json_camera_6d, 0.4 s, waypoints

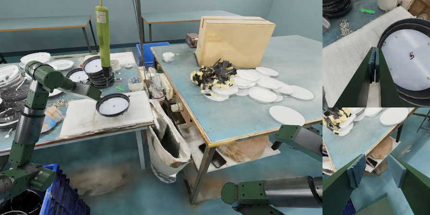R 415 112 508, 15 9 98, 85 49 -17, 41. L -296 -40 717, 25 25 94, 93 20 -30, 2. Base. Head 0 40. Camera 522, 0 -77 -64
{"right": {"position": [0.415, 0.112, 0.508], "rotation": [0.497, -0.868, 0.003, 0.855, 0.489, -0.175], "gripper": 0.041}, "left": {"position": [-0.296, -0.040, 0.717], "rotation": [0.266, -0.946, 0.183, 0.931, 0.204, -0.303], "gripper": 0.002}, "base": [0.000, 0.000, 0.000], "head": [0.000, 0.699]}

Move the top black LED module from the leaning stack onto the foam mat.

{"right": {"position": [0.415, 0.112, 0.508], "rotation": [0.497, -0.868, 0.003, 0.855, 0.489, -0.175], "gripper": 0.040}, "left": {"position": [-0.282, 0.003, 0.693], "rotation": [0.363, -0.911, 0.194, 0.888, 0.275, -0.368], "gripper": 0.000}, "base": [0.000, 0.000, 0.000], "head": [0.000, 0.699]}
